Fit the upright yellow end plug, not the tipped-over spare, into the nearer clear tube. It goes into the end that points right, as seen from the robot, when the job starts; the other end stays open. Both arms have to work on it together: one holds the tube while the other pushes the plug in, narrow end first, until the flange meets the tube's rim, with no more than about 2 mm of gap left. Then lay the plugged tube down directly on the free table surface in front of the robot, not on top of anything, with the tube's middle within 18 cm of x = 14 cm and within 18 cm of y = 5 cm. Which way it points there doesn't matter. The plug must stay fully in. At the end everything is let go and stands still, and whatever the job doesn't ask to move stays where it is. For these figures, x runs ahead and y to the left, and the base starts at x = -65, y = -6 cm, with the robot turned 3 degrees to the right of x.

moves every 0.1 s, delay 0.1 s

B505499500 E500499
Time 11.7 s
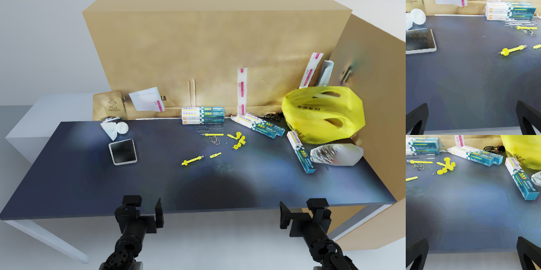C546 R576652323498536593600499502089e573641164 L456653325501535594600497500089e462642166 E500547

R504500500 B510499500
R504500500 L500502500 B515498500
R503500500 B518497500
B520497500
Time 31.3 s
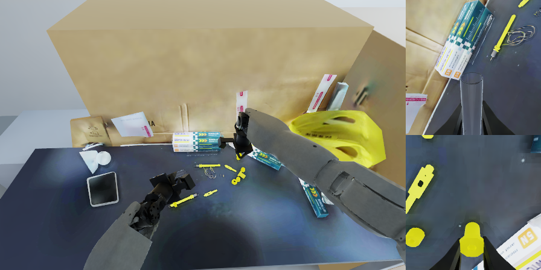C546 R540681387500600500496500600021e588608291 L475658348530543585546571447019e414646203 E500547

R499487499 L502500501
R497476497 L504500502
R495465496501500501490 L505499503
R492464492502502506490 L505499503
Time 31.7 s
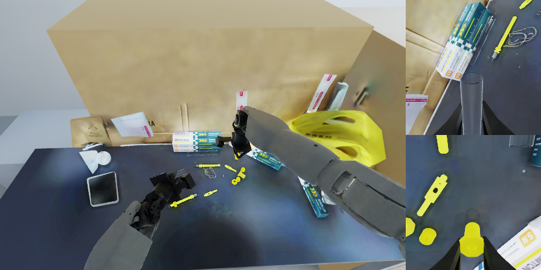C546 R537676385500600499496501600021e590607291 L475657349530543585546572448019e415646204 E500547

R489468488502505511490 L504500502
R488476484501505511490 L503501502
R487483479500504511490 L503502501
R483483478500504511490 L504501502
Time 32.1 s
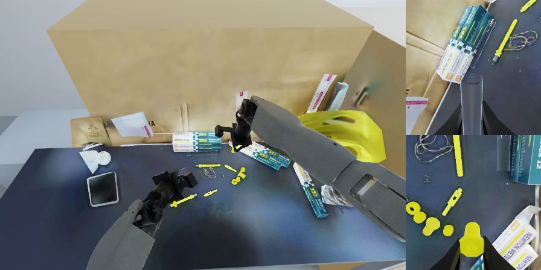C546 R532662381485599502502498600021e597608288 L477657350530543585546572448019e416647205 E500547

R482481479501504511490 L503501502
R481480480501504512490 L503501501
R479480479500505513490 L503501501
R482483480500505512490 L503502501
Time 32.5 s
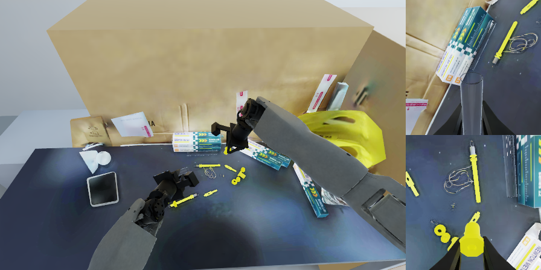C546 R522653373468595505508498600021e602613282 L478656350530543585546572448019e416647206 E500547

R479490477499504511490 L503501501
R475492476499504512490 L503500501
R474494476499503512490 L503501501
R473497475498503512490 L503501501
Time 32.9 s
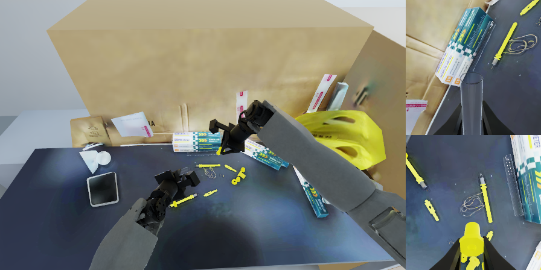C546 R515647366453588508515499599021e602619276 L479657351530543585546572448019e417647206 E500547

R469495475499503512490 L502501501
R474496479499502510490 L502501501
R477500481498501507490 L502501501
R481502485499502505490 L503501501
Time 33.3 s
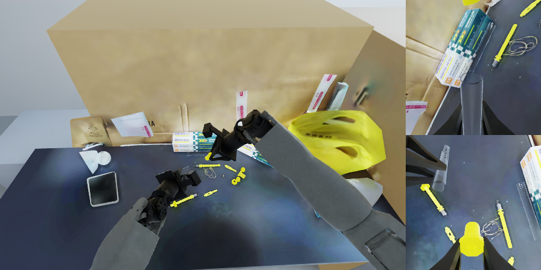C546 R504645357441580508518503598021e598628268 L479656351530543585546572448019e418647207 E500547

R485500490500502505490e485516486 L502501501
R487501490499501503490e486513489 L502501501
R488506491 L502501501
R491506492 L502502500
